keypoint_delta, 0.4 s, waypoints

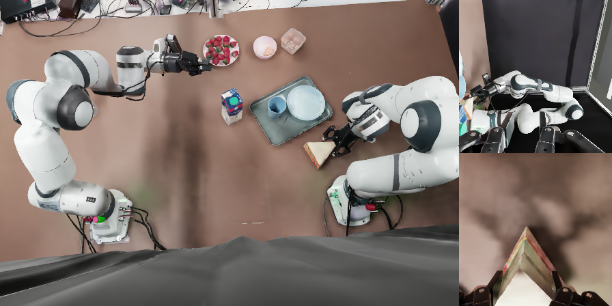R 429 1276 364, -51 82 -26, 45 0 -89, 61. L -93 988 619, 97 -15 -17, -15 -99 3, 35. Camera 1304, -1 97 26, 100 1 0

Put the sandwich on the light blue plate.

R502490500519500464481500536 L500500500501505500499496500
